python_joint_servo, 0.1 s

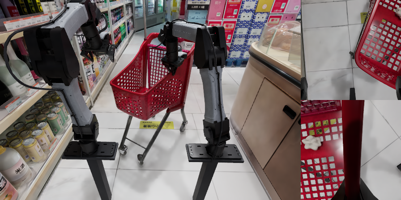R joints 25 114 112 -79 12 63, 387 -108 609, 23 -11 -97, -62 -78 -5, 9. L joints -1 80 95 -79 1 2, 302 239 714, 44 -4 -90, -7 -100 1, 98. Camera -424 -10 971, 83 3 -56, 3 -100 -1
right.servo_j([0.431, 1.987, 1.960, -1.381, 0.202, 1.099])
right.gripper.move(0.009)
left.servo_j([-0.025, 1.395, 1.656, -1.379, 0.024, 0.038])
left.gripper.move(0.098)

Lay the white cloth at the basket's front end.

right.servo_j([0.428, 2.033, 2.030, -1.364, 0.103, 0.856])
right.gripper.move(0.000)
left.servo_j([-0.148, 1.447, 1.641, -1.329, -0.031, -0.080])
